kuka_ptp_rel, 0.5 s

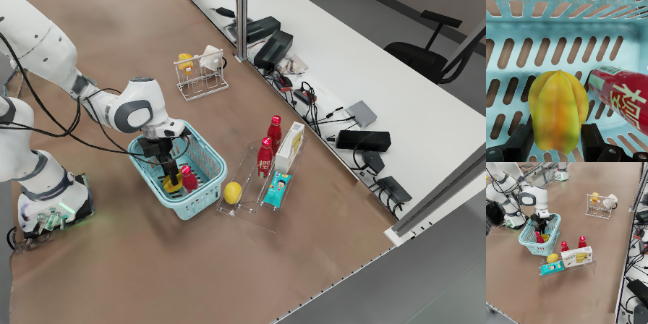R joints -17 -1 5 -158 -41 150 18, 351 -121 65, -8 -30 -95, 13 -95 29, 48. Camera 308 -719 891, 30 52 -80, 87 -50 0

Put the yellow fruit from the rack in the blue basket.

PTP_REL {A1 -0.40, A2 -0.27, A3 0.40, A4 -0.08, A5 -0.09, A6 -0.09, A7 0.06}
GRIP(60.9)
